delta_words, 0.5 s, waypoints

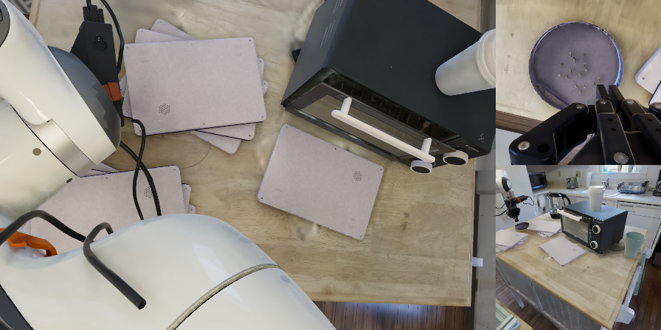R -143 662 133, 0 100 1, 17 1 -99, 8. Camera 735, 26 96 8, 97 -26 0

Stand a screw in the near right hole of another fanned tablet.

R right 5 down 59 near 1 cw 2 open 1
